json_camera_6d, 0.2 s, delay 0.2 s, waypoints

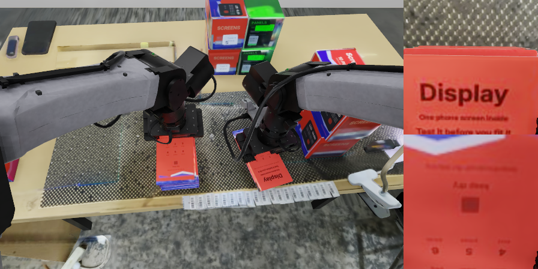R 146 48 598, -3 52 85, 95 -25 19, 82. L -64 -5 583, -3 29 96, 100 -7 6, 81. Camera 555, 2 -54 -84
{"right": {"position": [0.146, 0.048, 0.598], "rotation": [-0.308, -0.815, 0.491, 0.951, -0.248, 0.186], "gripper": 0.082}, "left": {"position": [-0.064, -0.005, 0.583], "rotation": [-0.079, -0.954, 0.290, 0.996, -0.066, 0.055], "gripper": 0.081}}

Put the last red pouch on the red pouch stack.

{"right": {"position": [0.143, 0.035, 0.586], "rotation": [0.258, -0.826, 0.501, 0.965, 0.244, -0.094], "gripper": 0.076}, "left": {"position": [-0.059, -0.003, 0.590], "rotation": [-0.085, -0.950, 0.302, 0.995, -0.067, 0.070], "gripper": 0.076}}
